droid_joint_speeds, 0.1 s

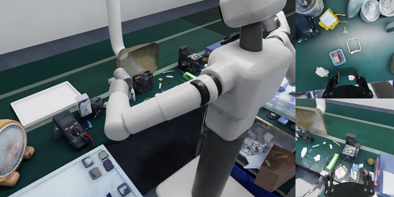R joints -20 40 54 -119 10 58 72, 359 -435 278, 76 30 -58, 37 -93 0, 70. L joints -47 54 59 -93 -136 62 70, 423 273 35, 12 -1 -99, -15 -99 0, 43. Camera -321 717 847, 60 -49 -63, -63 -77 0

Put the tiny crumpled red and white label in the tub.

[0.00, 0.00, 0.00, 0.00, 0.00, 0.00, 0.00, 0.00, -1.33, 0.20, 1.84, -0.10, 0.51, 0.13, -1.42, 0.40]
